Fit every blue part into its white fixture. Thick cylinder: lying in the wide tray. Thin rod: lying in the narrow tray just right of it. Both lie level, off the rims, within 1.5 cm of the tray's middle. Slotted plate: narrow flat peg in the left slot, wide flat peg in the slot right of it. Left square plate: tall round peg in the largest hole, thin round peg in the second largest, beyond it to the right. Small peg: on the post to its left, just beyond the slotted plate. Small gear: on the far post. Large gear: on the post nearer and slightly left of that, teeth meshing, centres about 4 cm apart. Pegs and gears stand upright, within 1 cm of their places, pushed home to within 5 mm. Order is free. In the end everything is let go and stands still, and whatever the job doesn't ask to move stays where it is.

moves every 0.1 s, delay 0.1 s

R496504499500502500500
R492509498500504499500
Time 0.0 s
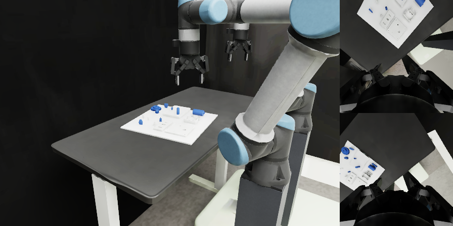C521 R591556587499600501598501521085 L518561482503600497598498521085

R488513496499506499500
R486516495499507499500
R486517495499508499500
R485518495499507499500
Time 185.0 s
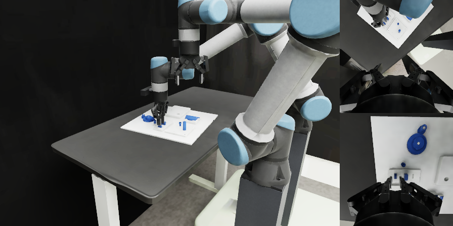C521 R489619528501600500546500589024 L518561482503600497598498521085

R504473500
R507475499
R510476499
R513476499
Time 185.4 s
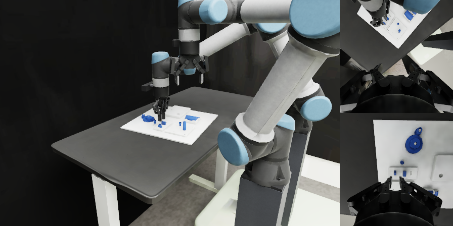C521 R490613528501600500546500589024 L518561482503600497598498521085

R515477499
R516477499
R517478499
R517478499
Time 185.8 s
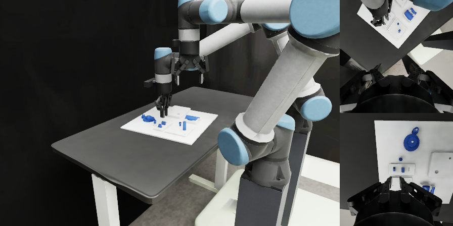C521 R493609528501600500546500589024 L518561482503600497598498521085

R516479499
R516481499
R516484499
R516486499
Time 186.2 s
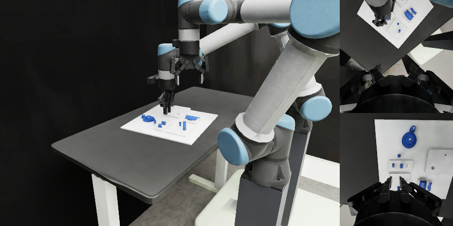C521 R497605527500600500546500589024 L518561482503600497598498521085

R515488499
R514490499
R513491499
R512491499
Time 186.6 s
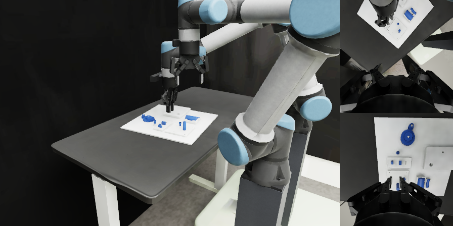C521 R500603527500600500546500589024 L518561482503600497598498521085

R511492499
R510492499
R509493500
R508493500
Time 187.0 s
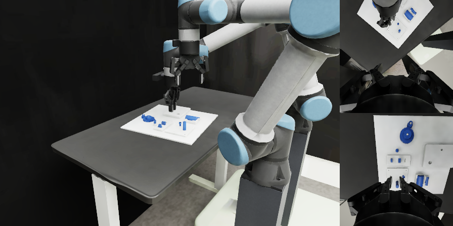C521 R503601526500600500546500589024 L518561482503600497598498521085

R507494500
R506494500
R506494500
R505494500
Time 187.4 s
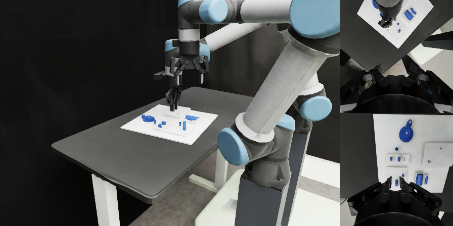C521 R505601526500600500546500589024 L518561482503600497598498521085

R505494500
R505495500
R505495500
R505495500
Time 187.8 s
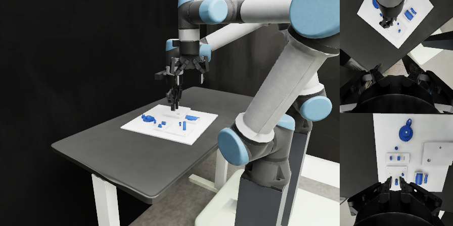C521 R506600526500600500546500589024 L518561482503600497598498521085

R505495500
R504495500
R504495500
R504495500
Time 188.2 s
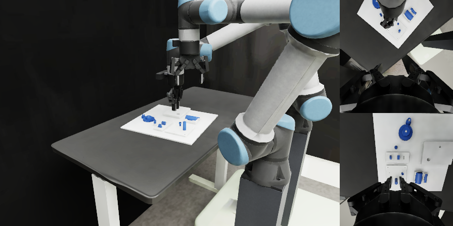C521 R507600526500600500546500589024 L518561482503600497598498521085

R505495500
R504495500
R503495501
R502496501
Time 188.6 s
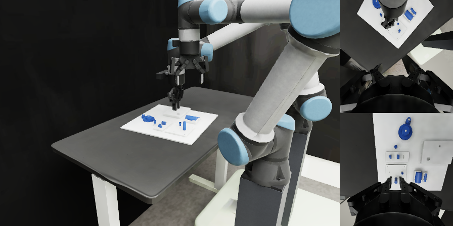C521 R507599526500600500546500589024 L518561482503600497598498521085

R502496501
R501496501
R501496501
R501497500
R501498500
hold
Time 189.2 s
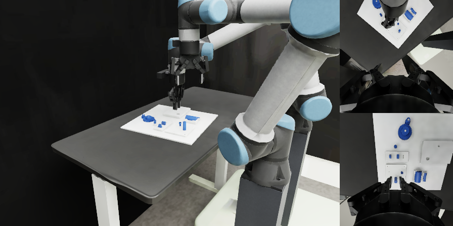C521 R508599526500600500546500589024 L518561482503600497598498521085

hold
hold
hold
hold
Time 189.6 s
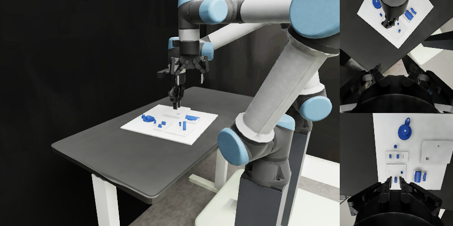C521 R508598526500600500546500589024 L518561482503600497598498521085

hold
hold
hold
hold
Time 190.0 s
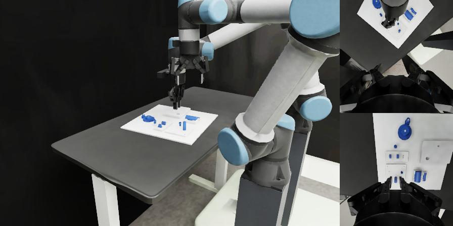C521 R508598526500600500546500589024 L518561482503600497598498521085

hold
hold
hold
hold
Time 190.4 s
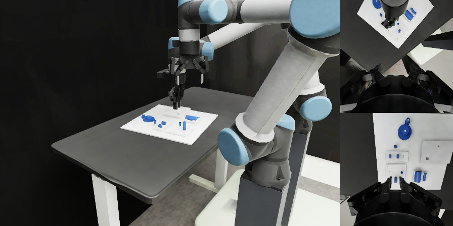C521 R508598526500600500546500589024 L518561482503600497598498521085

done
